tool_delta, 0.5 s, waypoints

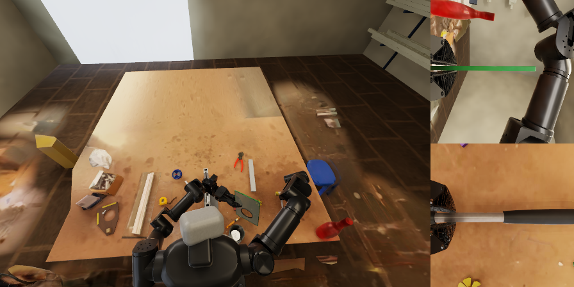R 494 1238 459, -18 98 -1, -98 -18 -5, 13. L 143 988 333, 82 -15 -55, -57 -15 -81, 5. Camera 1307, 0 78 63, 100 1 0

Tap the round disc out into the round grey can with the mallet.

R498485543502501500487 L513484490472460553495
